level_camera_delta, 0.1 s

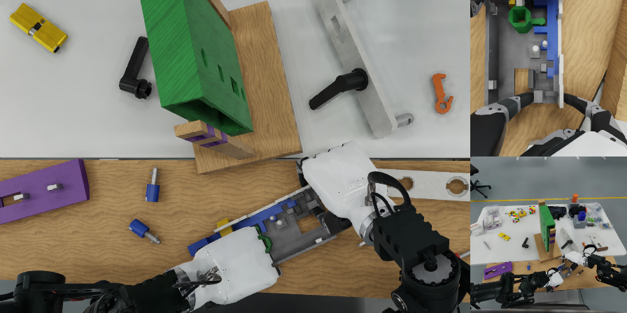R -70 835 12, -39 90 -18, -43 -1 90, 31, tips -3 110 204, -4 162 211, -13 120 143, -34 125 144, -52 130 146. L -154 835 -115, -3 95 -30, 88 16 44, 18, tips 11 117 205, 12 155 209, 20 119 144, 41 125 145, 59 131 146. Camera 859, -21 97 8, 98 21 0

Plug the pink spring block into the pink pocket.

R500500500500500500469t500499500i500500500 L500500500500500500512t500498501i500502501m500500500
